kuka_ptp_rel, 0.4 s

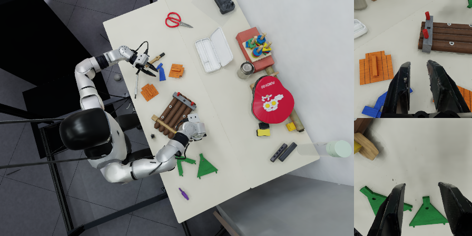R joints -106 -27 113 37 49 44 62, 356 -111 80, -1 -6 -100, 98 -19 0, 38. L joints 5 76 3 9 -57 -1 -57, 288 253 122, 60 -71 -37, -76 -65 0, 20. Camera 240 -160 1040, 7 17 -98, 93 -37 0

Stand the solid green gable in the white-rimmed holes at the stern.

R: PTP_REL {A1 2.28, A2 1.20, A3 3.81, A4 1.76, A5 -8.73, A6 -1.65, A7 4.10}
R: GRIP(39.5)
L: GRIP(21.5)
